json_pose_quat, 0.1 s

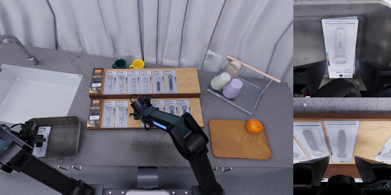R 404 12 89, 49 2 -87, -3 100 0, 58. L 243 593 63, 24 3 -97, -4 100 2, 57. Camera -5 -6 1035, 47 2 -88, 1 -100 -1
{"right": {"position": [0.404, 0.012, 0.089], "rotation": [0.255, -0.016, 0.967, 0.004], "gripper": 0.058}, "left": {"position": [0.243, 0.593, 0.063], "rotation": [0.120, -0.021, 0.993, 0.010], "gripper": 0.057}}

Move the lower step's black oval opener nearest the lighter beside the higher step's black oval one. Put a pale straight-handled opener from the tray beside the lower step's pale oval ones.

{"right": {"rotation": [0.255, -0.015, 0.967, 0.005], "gripper": 0.057}, "left": {"position": [0.247, 0.591, 0.064], "rotation": [0.129, -0.017, 0.992, 0.002]}}
